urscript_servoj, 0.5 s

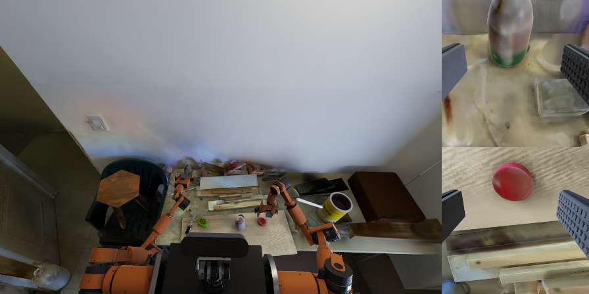R joints 143 -68 -124 -91 49 122 -141, 409 -281 123, 0 -1 -100, 1 100 -1, 71. L joints -102 -97 119 -81 32 49 -39, 709 251 89, 81 0 -58, -1 -100 -1, 70. Camera -80 -14 1319, 66 1 -75, 3 -100 1
servoj([2.4938, -1.1810, -2.1719, -1.5825, 0.8479, 2.1370, -2.4601]) # right
rq_move(7) # right
servoj([-1.7752, -1.7001, 2.0699, -1.4208, 0.5627, 0.8581, -0.6795]) # left
rq_move(8) # left

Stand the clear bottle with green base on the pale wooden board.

rq_move(0) # right
servoj([-1.8141, -1.7053, 2.0371, -1.3709, 0.5444, 0.8342, -0.6694]) # left
rq_move(1) # left
